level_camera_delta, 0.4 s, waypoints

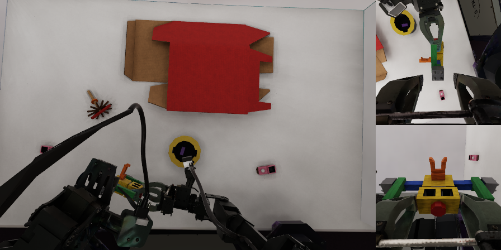R -114 688 -117, -98 1 20, 1 100 -1, 59. L -160 566 -101, 0 100 0, -40 0 -92, 53. Camera 854, 1 100 7, 100 -1 0

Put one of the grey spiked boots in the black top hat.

R500500500500500500460 L499521501498500500499
